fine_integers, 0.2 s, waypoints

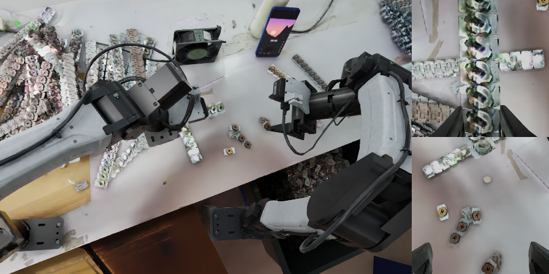R 256 -307 152, 9 61 -78, 99 -17 -2, 76. L 241 -69 127, 17 -36 -92, -95 -30 -6, 30. Camera 73 -45 756, 20 -16 -97, -4 -99 16
25591,-30727,15206,-19999,-16809,-6770,7618,24076,-6930,12718,23238,-17306,5287,2972

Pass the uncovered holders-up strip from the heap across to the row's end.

23796,-26500,16486,-18802,-17358,-7051,7697,23791,-10233,13863,19934,-19634,4586,0
